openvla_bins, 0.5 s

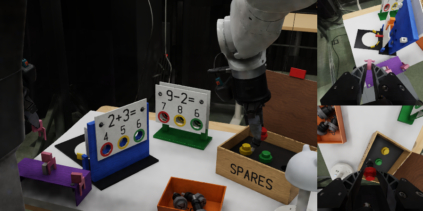R 246 61 948, 24 88 42, 27 -47 84, 33. L -312 47 981, 30 66 69, 75 28 -60, 9. Camera 611, 0 -91 -42

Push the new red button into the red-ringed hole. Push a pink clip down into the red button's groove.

78 132 126 153 124 175 0 145 115 124 127 175 150 0
